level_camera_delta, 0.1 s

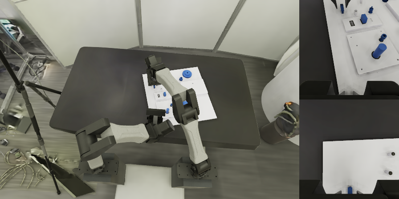R 28 900 582, -6 89 46, 99 0 12, 29. L 31 915 322, 7 67 74, 100 -1 -9, 15. Camera 934, 0 88 47, 100 0 0

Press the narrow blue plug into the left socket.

R501501500500501500499 L494514496495500502499
